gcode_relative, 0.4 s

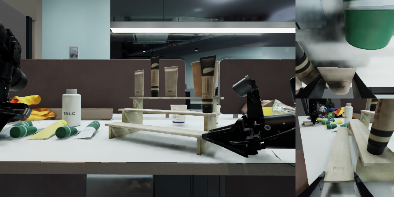R 317 -134 39, 54 83 -17, 84 -55 -1, 49. L 365 398 19, -23 0 -97, 0 -100 0, 38. Camera -38 -5 116, 100 2 0, 2 -100 0

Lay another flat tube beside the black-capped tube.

T1 G91 G1 X0.0 Y0.0 Z0.0 A0.0 B0.0 C0.0 S41.7
T2 G91 G1 X0.0 Y0.8 Z-0.6 A0.0 B0.1 C0.1 S31.0
